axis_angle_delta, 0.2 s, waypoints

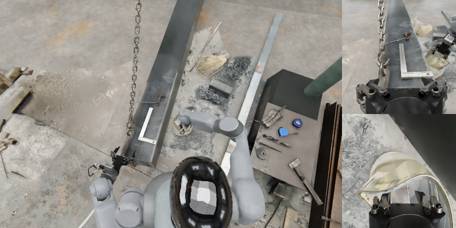R 587 -16 138, 27 2 -96, 80 55 24, 58. L 303 337 404, 79 -21 -58, -27 -96 -1, 97. Camera 19 57 1546, 41 2 -91, 1 -100 -2

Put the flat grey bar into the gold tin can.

right position: 0.3 -0.2 1.5; rotation: -0.24 -0.48 0.84 0.6; gripper: 5.9
